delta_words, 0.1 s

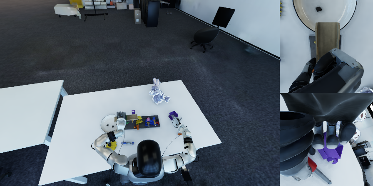R 365 990 510, 55 73 41, 73 -18 -66, 26, tips 6 -77 135, 6 -116 133, 13 -77 86, 27 -80 86, 39 -82 70. L -126 867 481, 4 98 19, -8 -18 98, 42, tips 6 66 136, 2 121 135, 10 78 86, 25 81 82, 38 84 71. Camera 1011, 1 75 66, 100 -2 0

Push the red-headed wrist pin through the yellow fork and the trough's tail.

R right 3 down 10 away 2 tipleft 1 close 1m500500500r500500500 L right 0 tipaway 0 close 42t500500500i500500500m500500500l500500500
